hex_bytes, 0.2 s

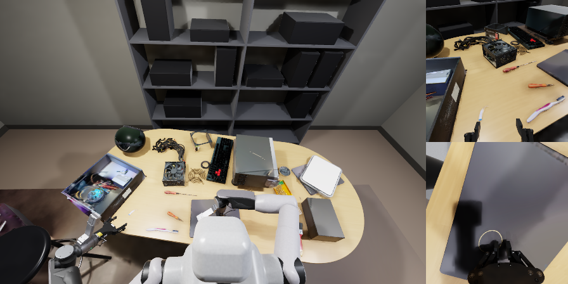R 72 1136 388, -1 100 0, -41 0 91, 13. L -479 1024 320, 39 56 73, 88 2 -48, 70. Camera 1172, 2 74 67, 100 -3 0

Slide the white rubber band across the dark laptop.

8157F682C805806801D11800800800800800800000
